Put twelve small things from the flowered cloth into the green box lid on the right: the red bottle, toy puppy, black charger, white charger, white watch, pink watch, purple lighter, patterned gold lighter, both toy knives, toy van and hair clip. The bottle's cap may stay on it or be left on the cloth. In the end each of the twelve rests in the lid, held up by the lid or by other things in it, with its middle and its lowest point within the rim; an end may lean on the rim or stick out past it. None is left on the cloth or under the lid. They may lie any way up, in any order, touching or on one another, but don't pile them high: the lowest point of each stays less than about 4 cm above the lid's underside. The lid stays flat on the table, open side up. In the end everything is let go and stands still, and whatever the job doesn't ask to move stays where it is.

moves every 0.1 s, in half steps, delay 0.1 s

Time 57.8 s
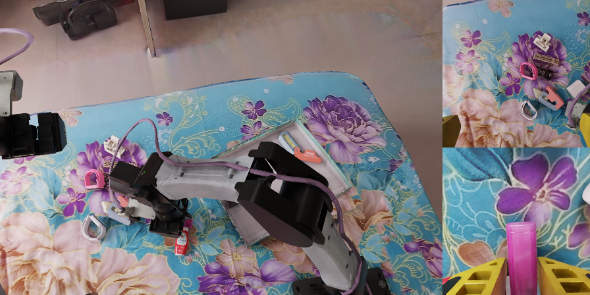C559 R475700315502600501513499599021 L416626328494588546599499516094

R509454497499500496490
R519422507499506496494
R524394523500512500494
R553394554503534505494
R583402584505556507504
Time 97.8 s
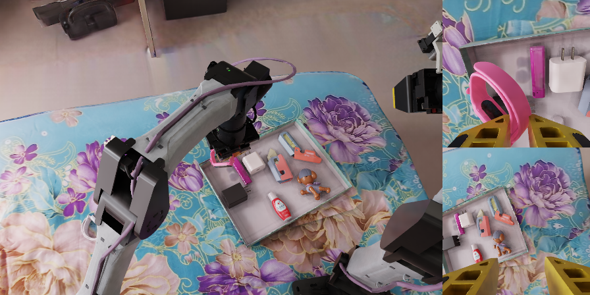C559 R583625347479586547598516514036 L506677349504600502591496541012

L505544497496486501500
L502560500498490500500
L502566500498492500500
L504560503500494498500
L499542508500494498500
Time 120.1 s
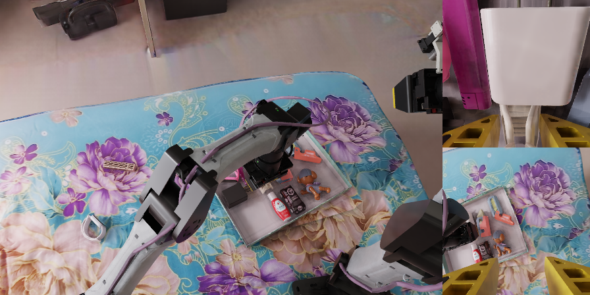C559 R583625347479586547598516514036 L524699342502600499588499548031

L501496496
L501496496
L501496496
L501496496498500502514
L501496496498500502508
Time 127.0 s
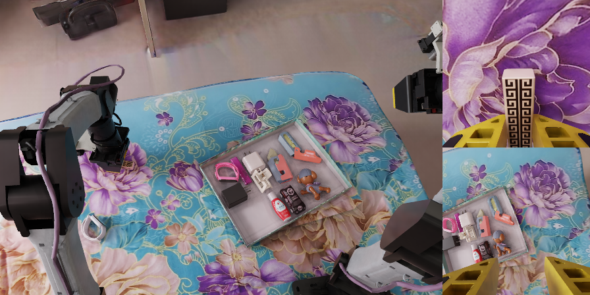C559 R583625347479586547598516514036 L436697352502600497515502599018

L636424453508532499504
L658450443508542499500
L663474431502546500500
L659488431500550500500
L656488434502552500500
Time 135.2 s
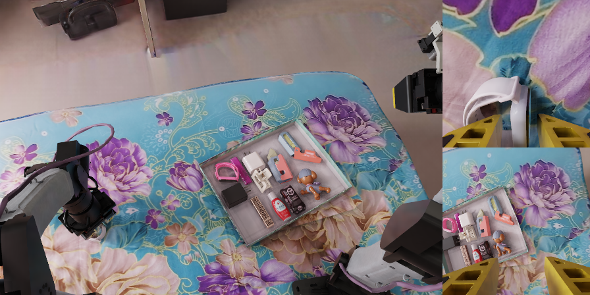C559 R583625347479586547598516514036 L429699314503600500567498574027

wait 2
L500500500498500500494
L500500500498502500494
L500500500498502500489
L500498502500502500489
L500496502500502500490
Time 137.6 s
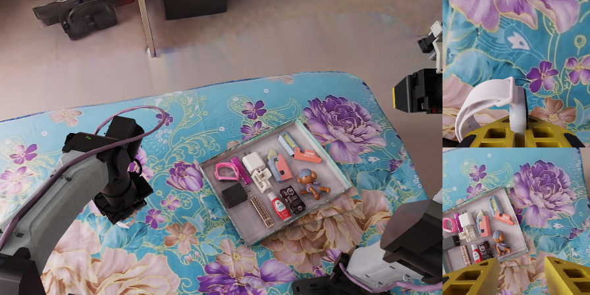C559 R583625347479586547598516514036 L455681316503600500578497562004

L657502506498500502500
L659502506500502502500
L660502504500502502500
L658502504500504502500
L655502499500504502500
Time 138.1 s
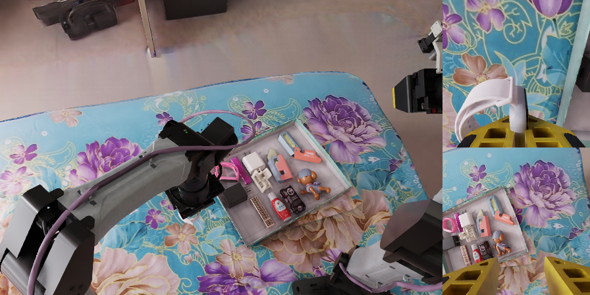C559 R583625347479586547598516514036 L489681318503600500585498552004

L653504495497504504500
L632508491497502504500
L609512491497500504500
L559526490497496504500
L528538491497494504500
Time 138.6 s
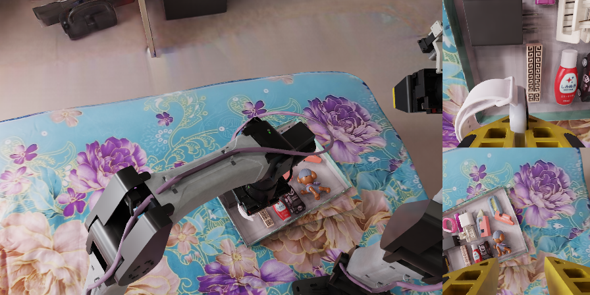C559 R583625347479586547598516514036 L520681320505600501589495545004

L506556491497494504500
L501572494499494504500
L499580492497496504500
L499574494
L496560499499498504500
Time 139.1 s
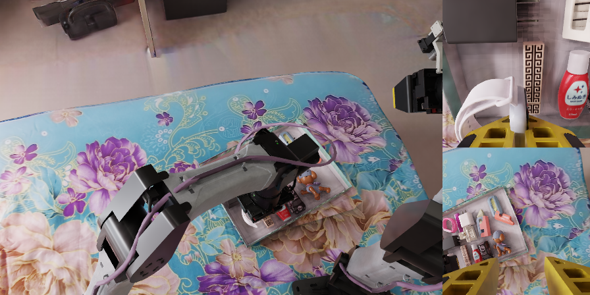C559 R583625347479586547598516514036 L521690319504600500588497547004

L492550501497498504500
L492536501
L490528498
L492522499
L492520497
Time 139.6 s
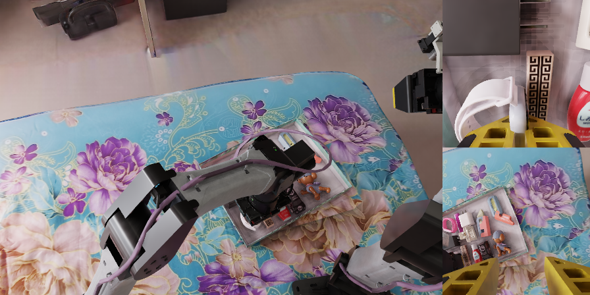C559 R583625347479586547598516514036 L520695319503600500588497547004

L493520495
L493518495
L494512497
L498504498
hold
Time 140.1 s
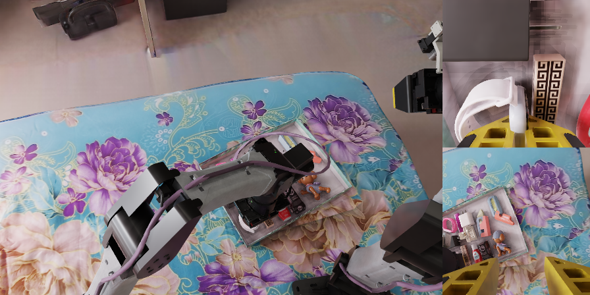C559 R583625347479586547598516514036 L520698319502600499588499547004

hold
hold
L500498500500500500514
L500498500500500500509
L495474495499500504500
L491452492497500506500
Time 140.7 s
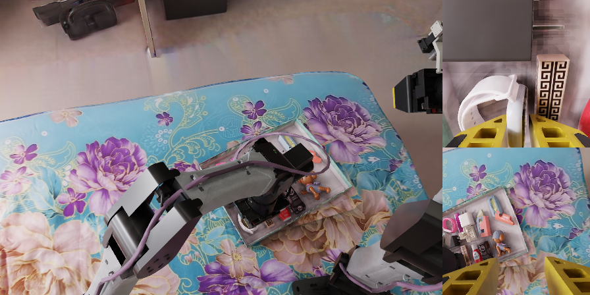C559 R583625347479586547598516514036 L519698318501600498588500547014

L479404494
L470360497502500502500
L433340500508504501500
L398328500512508502500
L361348504517512505500
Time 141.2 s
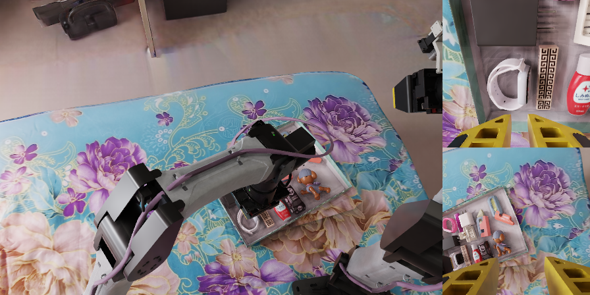C559 R583625347479586547598516514036 L515682319501600498588500548013

L340374506521516508500
L329402504522522512500
L327414504524524514500
L332416507528528515500
L334416509530530515500
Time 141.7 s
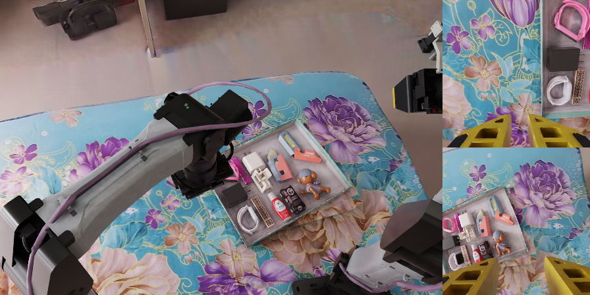C559 R583625347479586547598516514036 L486659322501599510590495543013

L336416509531532518500
L336418509531532518500
L338420508529534519500
L342420508529534521500
L348420509527536521500
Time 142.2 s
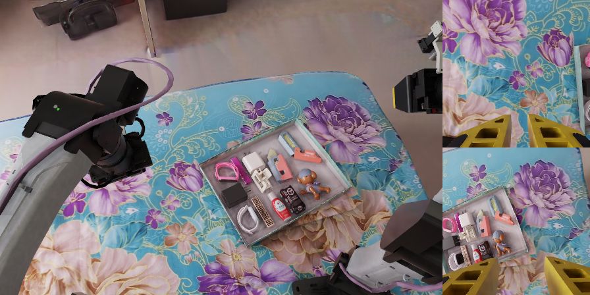C559 R583625347479586547598516514036 L452644325497596528593493535013

L356414513527538519500
L375412516528536515500
L394416516526538513500
L430432516522536512500
L452446520517532509500
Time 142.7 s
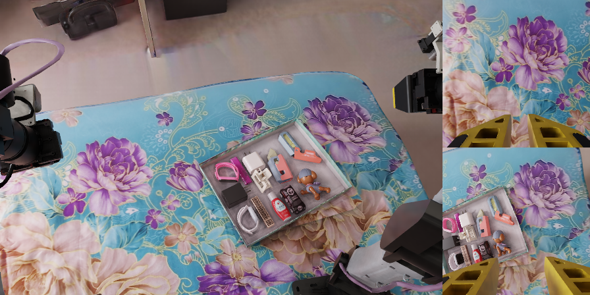C559 R583625347479586547598516514036 L420631326491591539596498528013

L485466518513526506500
L500474514511520504500
L506478509511514504500
L506478509510510502500
L505478509510506502500
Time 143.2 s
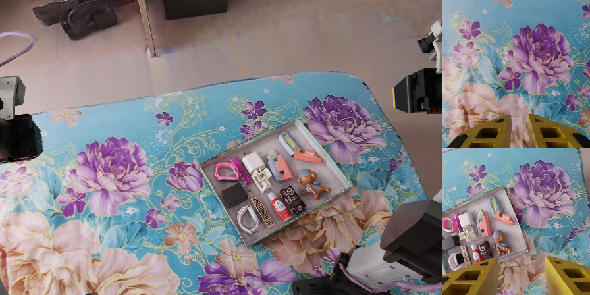C559 R583625347479586547598516514036 L416629327494591542598499518013

L503478509510506502500
L501480508509504504500
L501486506508502503500
L499490504506500503500
L499490504
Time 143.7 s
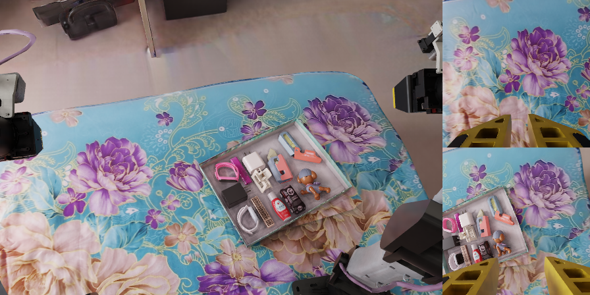C559 R583625347479586547598516514036 L417627328494590544599499515013

L500492502
L500492500
L500496500
hold
hold
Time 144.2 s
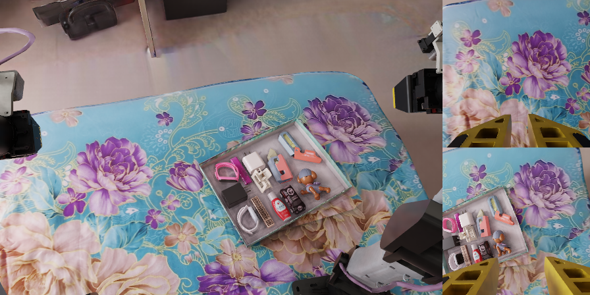C559 R583625347479586547598516514036 L416626329494589546599499515013

hold
hold
hold
hold
hold
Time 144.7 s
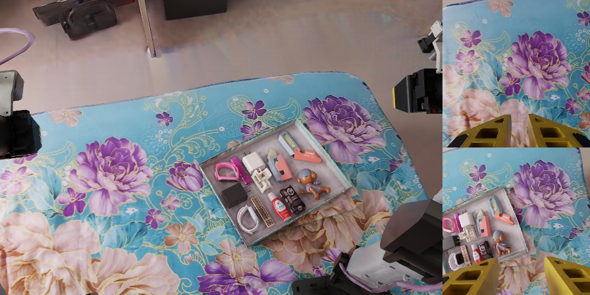C559 R583625347479586547598516514036 L416626329494589546599499515013

hold
hold
hold
hold
hold
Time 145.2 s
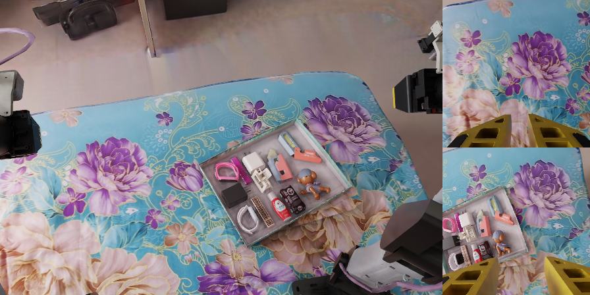C559 R583625347479586547598516514036 L416626329494589546599499515013

hold
hold
hold
hold
hold
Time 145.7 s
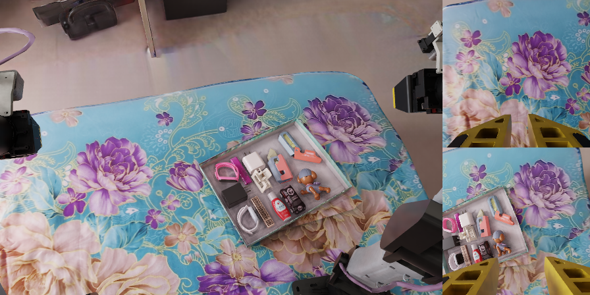C559 R583625347479586547598516514036 L416626329494589546599499515013

done
